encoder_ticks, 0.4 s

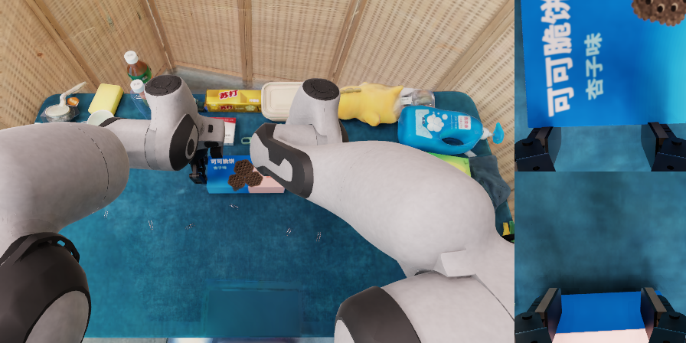R joints 15 33 1 -109 10 138 48, 583 -70 45, -10 9 -99, -99 -9 9, 52. L joints -3 28 -5 -117 -6 140 37, 564 162 47, -11 -9 -99, -99 -10 12, 52. Camera 249 -12 834, 38 3 -92, 8 -100 0
2215,2423,2055,803,2158,3616,2594,52,2018,2369,1996,714,1979,3638,2471,52

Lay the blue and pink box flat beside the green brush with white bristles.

2222,2456,2045,845,2149,3599,2613,52,2031,2396,1996,734,1980,3652,2503,52
